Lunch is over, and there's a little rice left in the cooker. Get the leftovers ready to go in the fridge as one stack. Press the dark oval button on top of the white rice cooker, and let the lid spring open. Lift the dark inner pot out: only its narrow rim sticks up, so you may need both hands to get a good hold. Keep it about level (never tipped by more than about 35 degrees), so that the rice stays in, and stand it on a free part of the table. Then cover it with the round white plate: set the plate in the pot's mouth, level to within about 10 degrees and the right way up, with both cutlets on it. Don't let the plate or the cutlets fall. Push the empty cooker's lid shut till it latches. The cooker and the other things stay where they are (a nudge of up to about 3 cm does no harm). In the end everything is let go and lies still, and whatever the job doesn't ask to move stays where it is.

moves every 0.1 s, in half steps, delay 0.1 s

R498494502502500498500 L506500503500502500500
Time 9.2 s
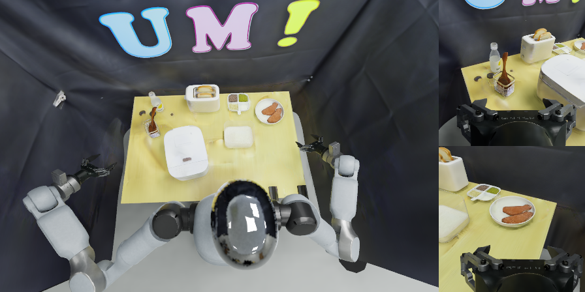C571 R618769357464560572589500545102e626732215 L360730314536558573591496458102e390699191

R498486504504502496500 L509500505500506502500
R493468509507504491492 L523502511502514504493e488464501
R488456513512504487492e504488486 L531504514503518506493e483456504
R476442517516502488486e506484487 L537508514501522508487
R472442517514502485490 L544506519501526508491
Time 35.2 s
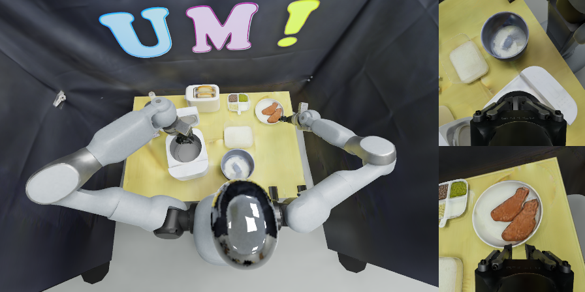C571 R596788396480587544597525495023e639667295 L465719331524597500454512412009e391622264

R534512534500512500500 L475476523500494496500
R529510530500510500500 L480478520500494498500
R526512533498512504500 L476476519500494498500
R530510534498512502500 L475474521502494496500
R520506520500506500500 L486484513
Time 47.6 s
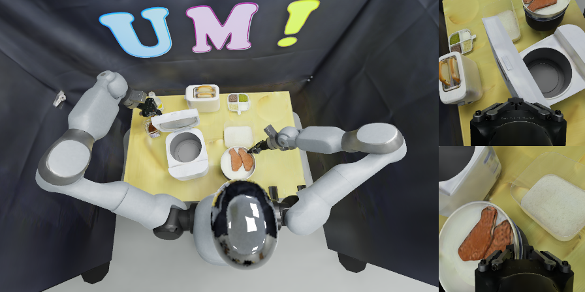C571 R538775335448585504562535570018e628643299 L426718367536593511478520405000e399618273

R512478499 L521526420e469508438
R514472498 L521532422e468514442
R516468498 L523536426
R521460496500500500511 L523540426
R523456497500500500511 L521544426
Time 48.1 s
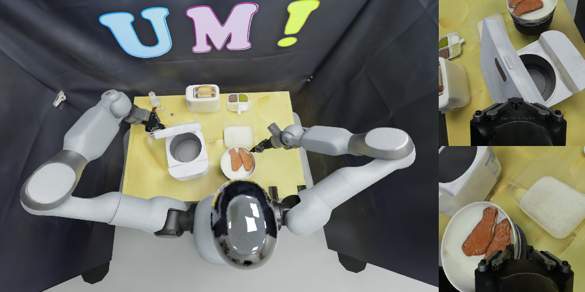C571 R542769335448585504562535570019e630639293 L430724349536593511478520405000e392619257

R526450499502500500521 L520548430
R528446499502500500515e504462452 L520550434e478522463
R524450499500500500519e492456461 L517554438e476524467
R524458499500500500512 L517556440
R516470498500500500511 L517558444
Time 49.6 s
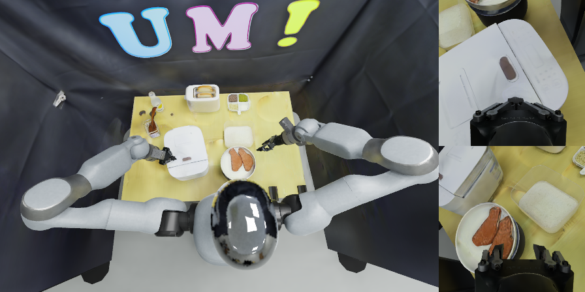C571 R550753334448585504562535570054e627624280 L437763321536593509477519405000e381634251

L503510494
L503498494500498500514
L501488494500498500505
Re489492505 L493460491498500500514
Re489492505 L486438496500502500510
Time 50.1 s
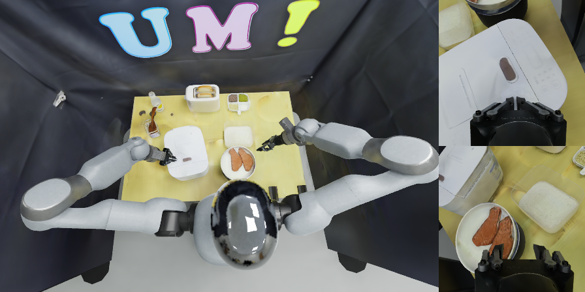C571 R550753334448585504562535570054e627624280 L437762320537593509478518404007e381633250

L488456503502500502509
L486466500500500502530
L485464494498500500528
L482462502500500500519
L486470500500500500505
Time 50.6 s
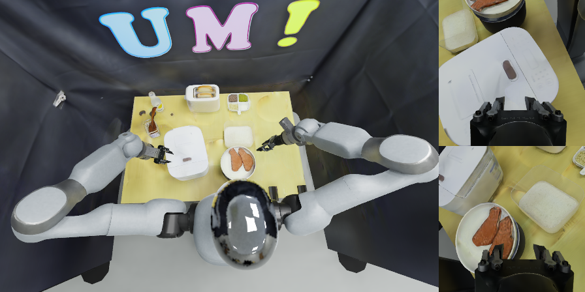C571 R550753334448585504562535570054e626623281 L434750320536593509477518404041e386626243

L488476501
L492484501
L494486501500500500512
L494486499500500500512
L492488499500500500509
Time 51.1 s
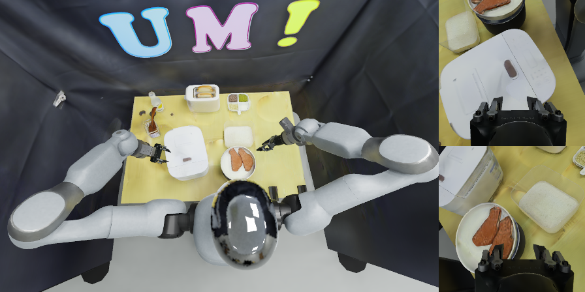C571 R550753334448585504562535570054e626623281 L431745320537593509477518404049e388623240

L494488499
L494488499
L494488499
L496492500
hold
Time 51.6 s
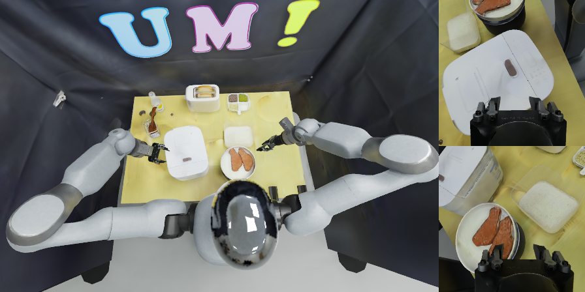C571 R550753334448585504562535570054e626623281 L430743320537593509477518404055e389622239

hold
hold
hold
hold
hold
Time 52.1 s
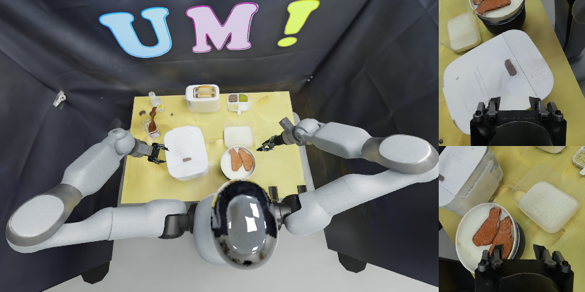C571 R550753334448585504562535570054e626623281 L430742320537593509477518404055e389622238

hold
hold
hold
hold
hold
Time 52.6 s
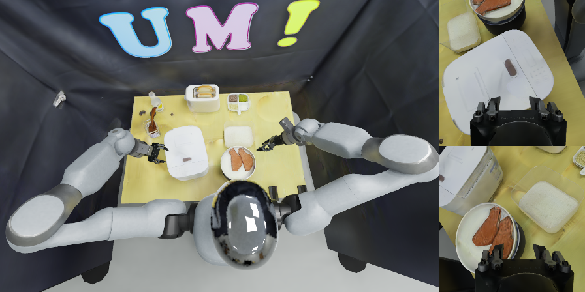C571 R550753334448585504562535570054e626623281 L430742320537593509477518404055e389622238

hold
hold
hold
hold
hold
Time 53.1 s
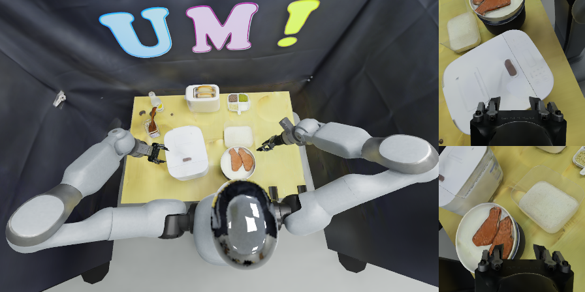C571 R550753334448585504562535570054e626623281 L430742320537593509477518404055e389622238

done
